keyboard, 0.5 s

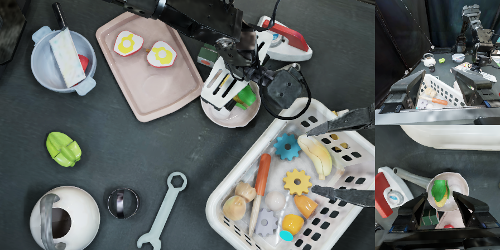R 97 711 174, 22 96 -16, -61 1 -79, 61. L 169 505 28, -100 10 -1, 0 8 100, 62. Camera 756, 0 99 15, 100 0 0

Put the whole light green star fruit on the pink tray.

R> a6 r18 s3
